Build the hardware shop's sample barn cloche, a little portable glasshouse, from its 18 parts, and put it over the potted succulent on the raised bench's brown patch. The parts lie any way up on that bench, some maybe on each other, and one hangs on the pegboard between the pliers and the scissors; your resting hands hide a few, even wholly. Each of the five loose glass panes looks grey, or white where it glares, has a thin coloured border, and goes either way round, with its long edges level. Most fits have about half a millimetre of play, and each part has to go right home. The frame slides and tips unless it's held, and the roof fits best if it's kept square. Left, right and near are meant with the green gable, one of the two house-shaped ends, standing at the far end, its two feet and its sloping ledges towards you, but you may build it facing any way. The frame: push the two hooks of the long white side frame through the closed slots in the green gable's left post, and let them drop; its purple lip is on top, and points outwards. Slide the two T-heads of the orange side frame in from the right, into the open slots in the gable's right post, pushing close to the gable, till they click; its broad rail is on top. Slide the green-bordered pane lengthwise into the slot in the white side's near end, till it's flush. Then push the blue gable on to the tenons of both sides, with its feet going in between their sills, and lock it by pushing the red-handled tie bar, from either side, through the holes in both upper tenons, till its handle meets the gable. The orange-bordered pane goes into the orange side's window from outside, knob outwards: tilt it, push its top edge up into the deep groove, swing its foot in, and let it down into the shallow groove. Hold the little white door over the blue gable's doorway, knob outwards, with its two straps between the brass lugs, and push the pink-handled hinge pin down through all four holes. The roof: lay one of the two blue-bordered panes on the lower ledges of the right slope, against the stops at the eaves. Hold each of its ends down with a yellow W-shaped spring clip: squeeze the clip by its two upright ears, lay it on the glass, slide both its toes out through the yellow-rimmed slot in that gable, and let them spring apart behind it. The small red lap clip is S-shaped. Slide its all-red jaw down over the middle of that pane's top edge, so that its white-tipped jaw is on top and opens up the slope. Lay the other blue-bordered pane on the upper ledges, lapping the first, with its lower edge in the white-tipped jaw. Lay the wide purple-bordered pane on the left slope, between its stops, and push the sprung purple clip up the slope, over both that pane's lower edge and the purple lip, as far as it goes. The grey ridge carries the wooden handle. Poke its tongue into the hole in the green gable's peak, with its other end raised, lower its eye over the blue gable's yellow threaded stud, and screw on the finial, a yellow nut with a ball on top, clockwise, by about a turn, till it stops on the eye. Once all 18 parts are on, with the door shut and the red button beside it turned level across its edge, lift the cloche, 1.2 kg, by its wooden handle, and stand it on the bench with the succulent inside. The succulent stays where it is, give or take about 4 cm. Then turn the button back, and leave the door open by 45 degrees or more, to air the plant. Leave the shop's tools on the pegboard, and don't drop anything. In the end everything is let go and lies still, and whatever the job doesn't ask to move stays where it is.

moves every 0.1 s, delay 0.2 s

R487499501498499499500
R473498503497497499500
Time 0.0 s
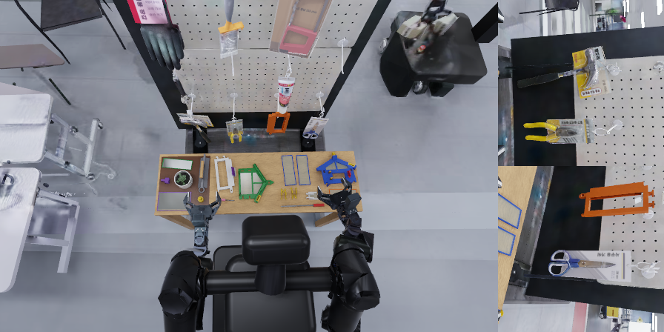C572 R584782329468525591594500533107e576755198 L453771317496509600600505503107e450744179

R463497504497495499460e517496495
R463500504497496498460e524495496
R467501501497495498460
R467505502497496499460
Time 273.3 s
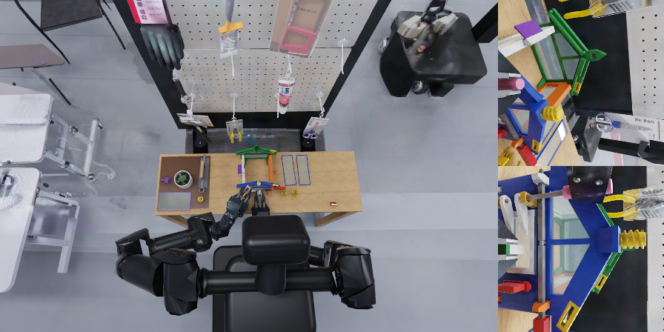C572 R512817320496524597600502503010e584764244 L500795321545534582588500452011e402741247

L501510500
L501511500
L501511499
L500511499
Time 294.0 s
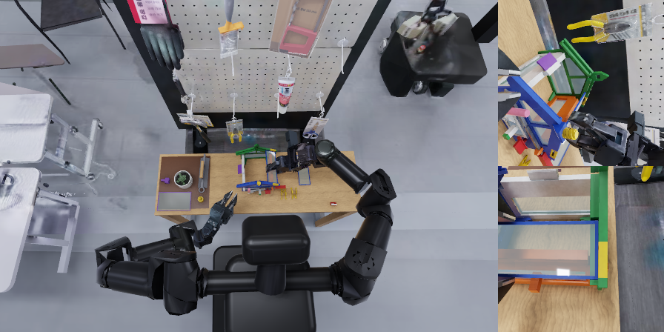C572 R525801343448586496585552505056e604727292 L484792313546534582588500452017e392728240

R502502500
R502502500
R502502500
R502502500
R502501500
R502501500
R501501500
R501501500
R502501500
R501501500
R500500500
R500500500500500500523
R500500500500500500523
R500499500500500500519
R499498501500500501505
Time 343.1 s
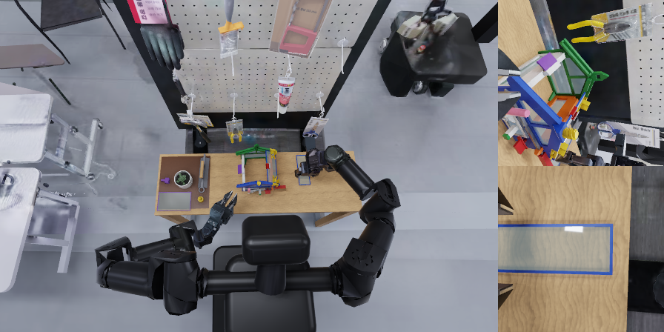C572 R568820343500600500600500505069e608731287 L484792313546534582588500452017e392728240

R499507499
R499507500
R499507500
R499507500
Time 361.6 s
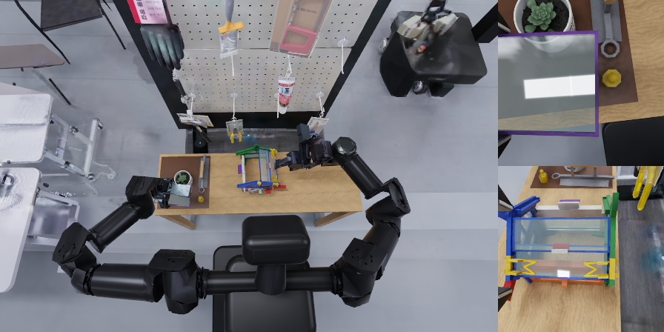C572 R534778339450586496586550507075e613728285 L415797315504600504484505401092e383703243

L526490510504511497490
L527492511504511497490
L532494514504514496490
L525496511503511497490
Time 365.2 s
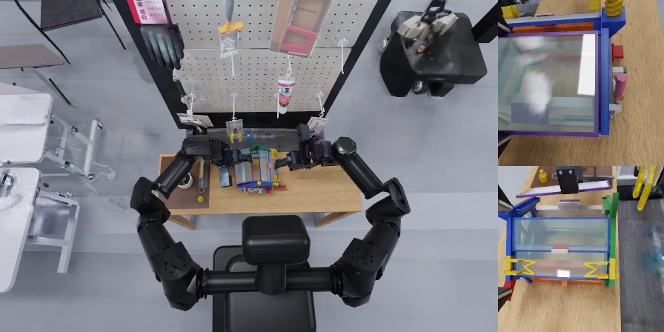C572 R534778339450586496586550507075e613728285 L495796350549587509413549495092e420729286

L505503500
L504501500
L503500500
L503499500
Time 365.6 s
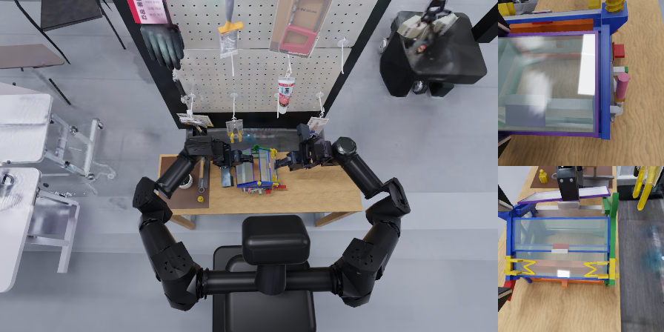C572 R534778339450586496586550507075e613728285 L496798350549587509413549495092e421729287

L503499500
L502499500
hold
hold
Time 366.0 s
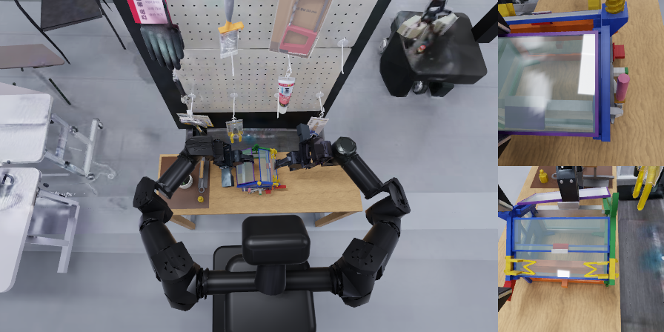C572 R534778339450586496586550507075e613728285 L497798350549587509413549495092e422730287

L502503500
L504505500499501500490
L503505499
L501503499
L502503498498501500490
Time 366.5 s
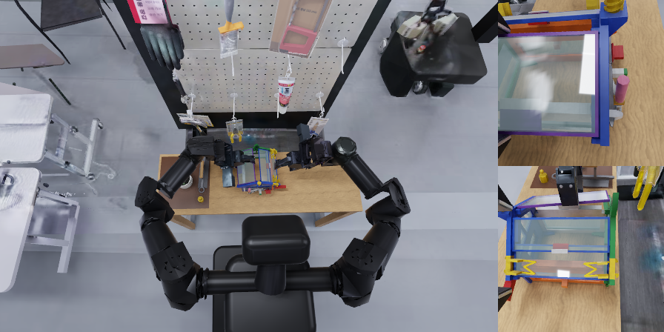C572 R534778339450586496586550507075e613728285 L498799350549587508413550495092e423730287

L502504498497502500490
L501502500497501500490
L501502500498501500490
L502502500498502500490
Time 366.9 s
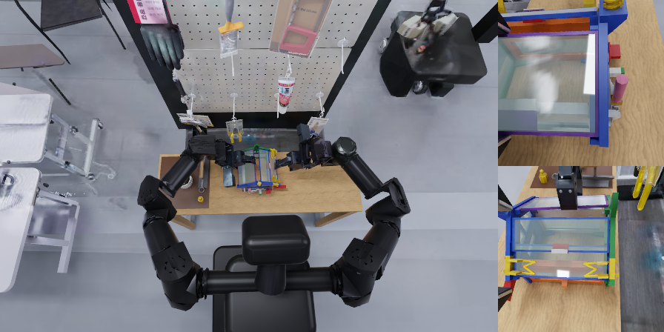C572 R534778339450586496586550507075e613728285 L499801349549587504413549495092e426729289

L501502500
hold
hold
hold
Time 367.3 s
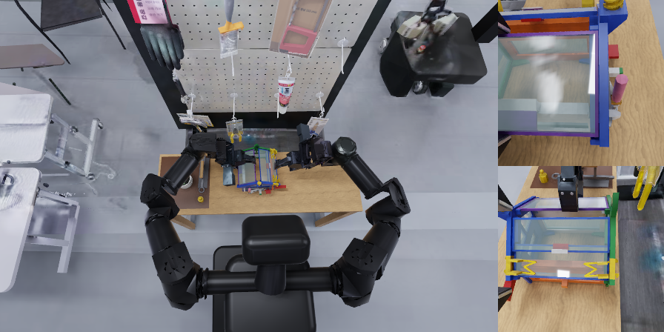C572 R534778339450586496586550507075e613728285 L499801350550587502413550495092e427729290

L499501500
L498502500
L498502500
L498502500
L499502500
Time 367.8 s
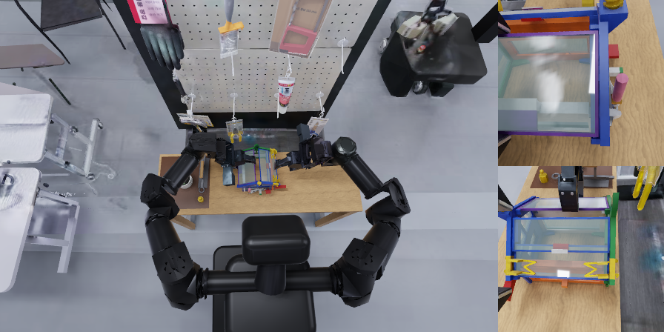C572 R534778339450586496586550507075e613728285 L499801350550587502413550496092e428729290

L499502500
L499502499
L499502499
L499502499
L499502499
L498502499
L499502499
L499501499
L499501499
L499502499
L500501500
L501500500
L501500500500500500515
L500500499500500500515
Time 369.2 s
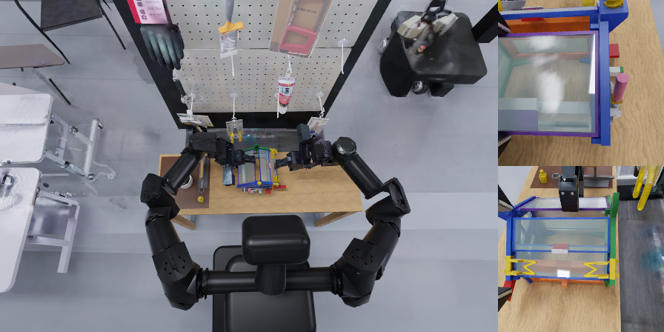C572 R534778339450586496586550507075e613728285 L499801350549587502413550496092e428729290

L500500499500500500513
L499500500500500500505
hold
hold
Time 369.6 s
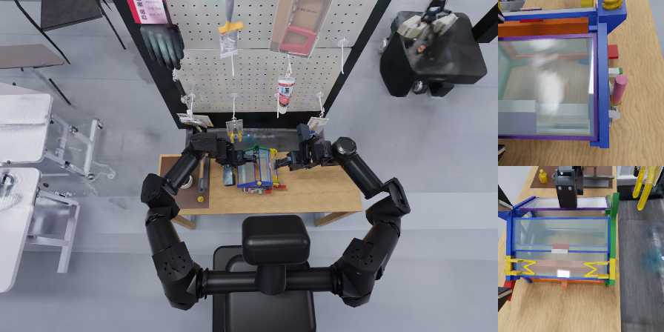C572 R534778339450586496586550507075e613728285 L499801350550587502413550496107e427729290

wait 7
L495491500
L490482500
L488481502500499500500
L489484501500498500500
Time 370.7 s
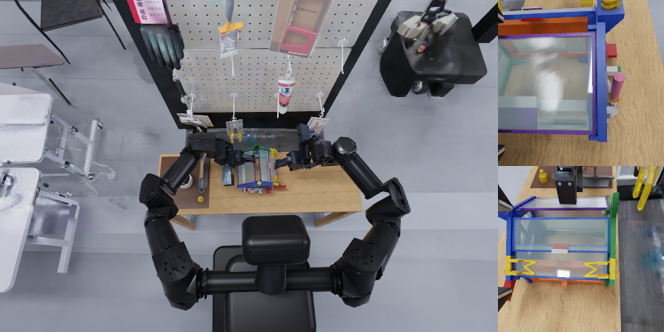C572 R534778339450586496586550507075e613728285 L496798349549587502413549495107e425728290

L486489499499496501460
L484492498499494501460
L476494497498491503460
L469493496497488504460
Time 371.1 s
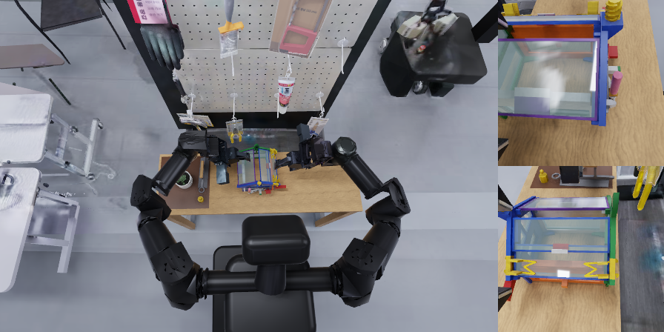C572 R534778339450587496586550507075e613728285 L490793349548588504413548489079e419727287

L481495497498492502460
L482497496498492502470
L473496496496488503486
L474497498497490502500
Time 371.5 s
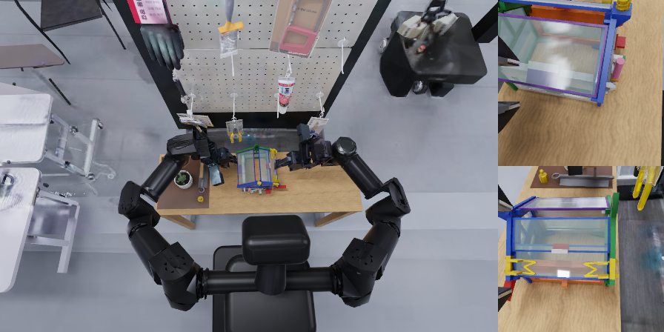C572 R534778339450586496586550507075e613728285 L480791348543590507413543475027e410726280

L477498497498490502500
L471498496497487504500
L476499496497491503500
L478500496497491502500
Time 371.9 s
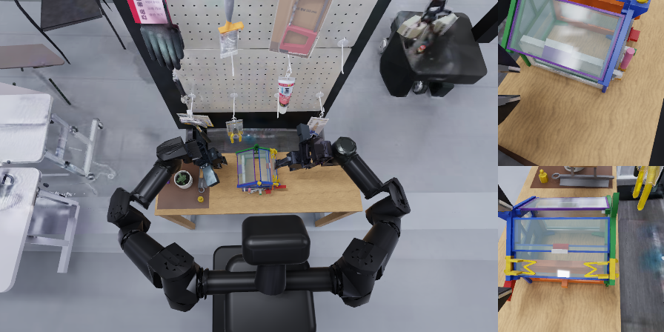C572 R534778339450586496586550507075e613728285 L466790347536593510418537456024e403724273

L470501496496487503500
L475501497497490503500
L477502497497491503500
L471504496497488503500
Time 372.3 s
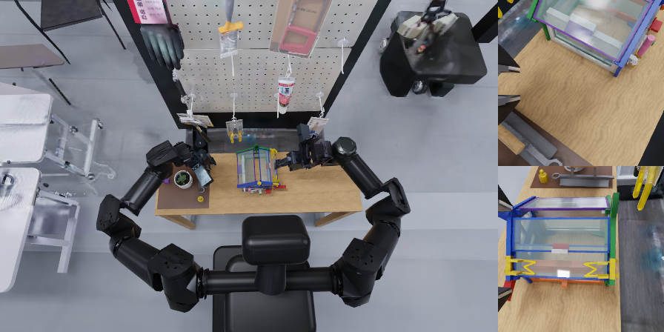C572 R534778339450586496586550507075e613728285 L456791345532594511424532444024e398722268

L474503497498490503500e492500487
L477503496497490503500e494501488
L471505496496487503500
L475504497497490503500
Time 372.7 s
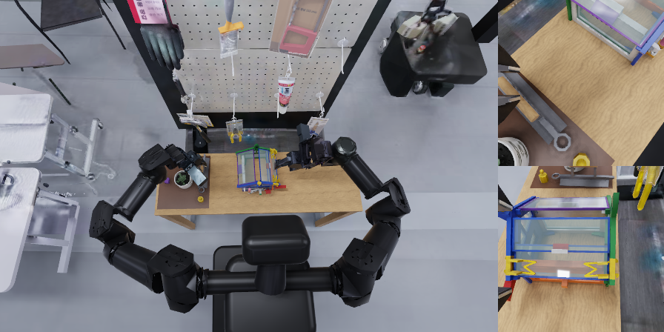C572 R534778339450586496586550507075e613728285 L445792344526596512432526431024e395721263

L476505496497490503500
L471506496496488503500
L474505496497490503500
L475506497497490503500
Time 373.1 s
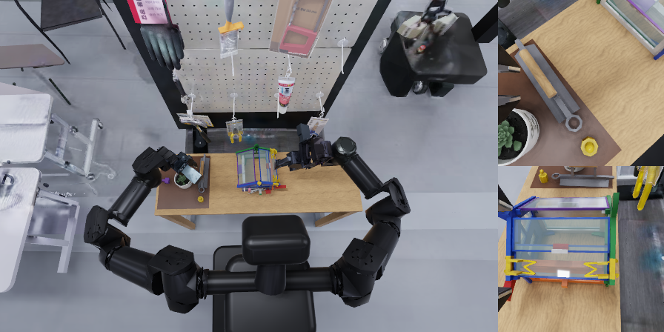C572 R534778339450586496586550507075e613728285 L433794342519598510444520419024e392719260

L471509496496488503500
L474508497497489503500
L474509497497489503500
L471511496497488503500
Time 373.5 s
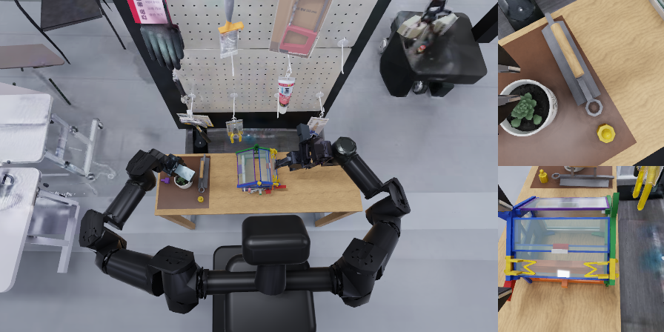C572 R534778339450586496586550507075e613728285 L421797341513599509457514411024e391718257

L473510496497490503500
L475511497497490503500
L471513497496487503500
L475513496496489503500
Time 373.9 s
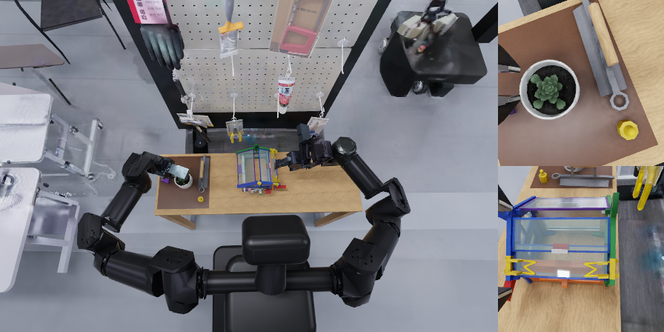C572 R534778339450586496586550507075e613728285 L410801340507599507471509405024e390718256

L476514496497490503500
L476514497497490503500
L482511497497492502500
L488509498498494501500
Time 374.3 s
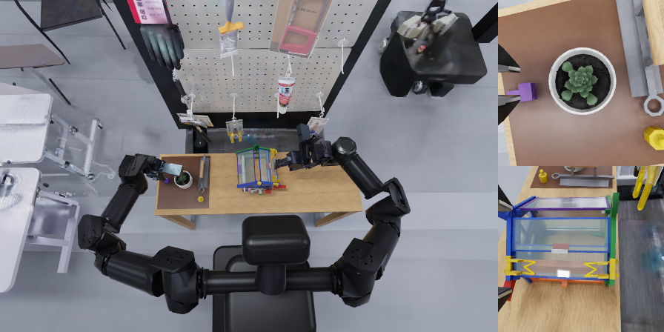C572 R534778339450586496586550507075e613728285 L398806338502600503487503401024e391719256

L488509498498495501500
L493506499499497500500
L497507499500498500500e504508500
L498510500500498500500e505509500
